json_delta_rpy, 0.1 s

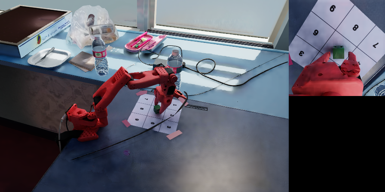R 188 152 19, -12 -10 -99, -62 79 0, 36. Camera 288 -372 529, -22 73 -65, 95 30 1

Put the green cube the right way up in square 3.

{"arm": {"position": {"x": -1.7, "y": 1.7, "z": -0.1}, "grip": 0.22}}
